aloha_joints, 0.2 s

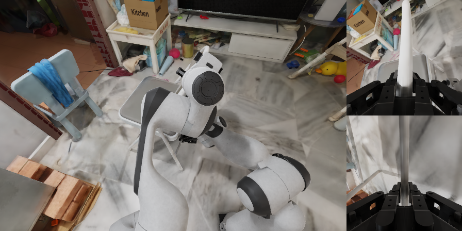R joints 16 2 7 -137 66 142 -55, 474 37 205, 9 66 -75, -33 -69 -64, 13. L joints 20 -34 -37 -98 -2 120 -30, 466 5 741, 78 3 -62, -35 -80 -48, 17. Camera -33 60 1193, 58 3 -81, -2 -100 -5
[0.355, -0.591, -0.645, -1.714, -0.032, 2.087, -0.517, 0.20, 0.278, 0.028, 0.121, -2.390, 1.160, 2.475, -0.952, 0.15]

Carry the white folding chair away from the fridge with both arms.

[0.338, -0.629, -0.635, -1.752, -0.036, 2.096, -0.518, 0.06, 0.283, 0.014, 0.126, -2.418, 1.193, 2.528, -1.002, 0.07]
